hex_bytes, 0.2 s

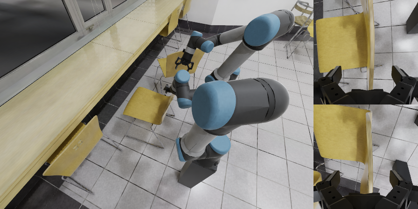R 207 769 935, -30 91 -29, 94 23 -23, 85. L 114 764 660, -8 93 35, 88 23 -41, 85. Camera 887, 0 80 60, 100 0 0

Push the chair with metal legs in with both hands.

8017FF8747DD7FD7F300080380487180080080000E
